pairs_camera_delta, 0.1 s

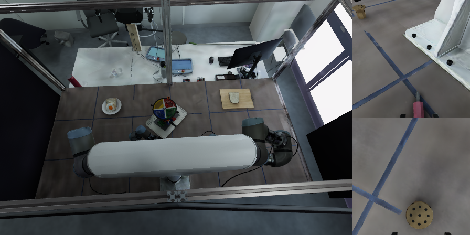R 274 289 1603, 0 42 91, -85 47 -22, 62. L -121 292 1644, 61 63 49, -52 78 -36, 35. Camera 1651, 0 -42 -91

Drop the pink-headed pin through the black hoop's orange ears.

R: position x=+0 y=+0 z=+0 grip=+1 | L: position x=+2 y=+3 z=+2 grip=-1
